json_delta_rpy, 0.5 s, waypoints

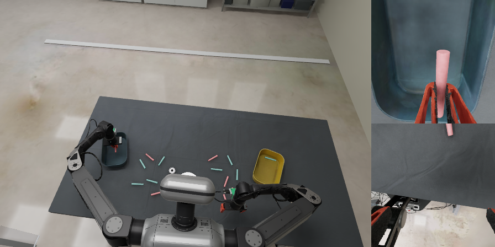R 180 -241 149, -14 5 -99, 11 -99 -7, 97. L 505 476 113, 3 1 -100, 24 -97 -1, 9. Camera -107 -3 1363, 56 4 -83, 9 -100 2

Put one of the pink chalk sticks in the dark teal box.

{"left": {"position": {"x": 43.9, "y": -17.9, "z": -82.0}, "rotation": {"roll": 0.5, "pitch": -1.5, "yaw": -1.0}, "grip": 0.00}}
